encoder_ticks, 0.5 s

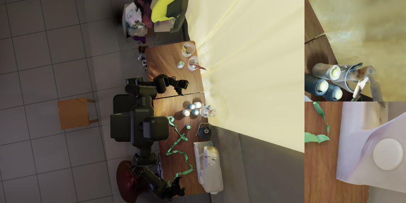R joints 18 -16 -46 -97 12 27 69, 329 -538 125, 72 24 -65, 27 -96 -6, 94. L joints 30 10 15 -154 -17 69 -48, 343 273 239, 73 -28 -63, -37 -93 -2, 94. Camera 54 132 1994, 0 2 -100, 100 0 0
2249,1866,1525,939,2184,2358,2834,94,2394,2167,2216,295,1856,2831,1503,94

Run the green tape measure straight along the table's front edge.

2287,1907,1516,816,2186,2558,2733,80,2444,2230,2098,278,1874,2845,1594,80
